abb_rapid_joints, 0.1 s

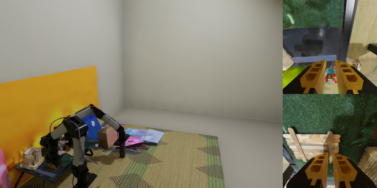R joints 46 136 116 -68 7 -44, 339 14 33, 11 -6 -99, 99 1 11, 8. L joints -9 84 48 -46 1 82, 254 269 43, 13 -4 -99, -99 1 -13, 20. Camera -665 1167 855, 30 -92 -25, -95 -31 0
T_ROB_R: MoveAbsJ [46.0,135.8,115.9,-68.2,7.4,-44.1], vmax, fine, tool0;
T_ROB_R: g_MoveTo 8.4;
T_ROB_L: MoveAbsJ [-9.2,84.2,47.7,-46.3,1.2,82.0], vmax, fine, tool0;
T_ROB_L: g_MoveTo 19.9;

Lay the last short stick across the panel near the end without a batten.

T_ROB_R: MoveAbsJ [46.1,135.3,114.8,-67.3,7.5,-43.5], vmax, fine, tool0;
T_ROB_R: g_MoveTo 3.1;
T_ROB_L: g_MoveTo 19.6;
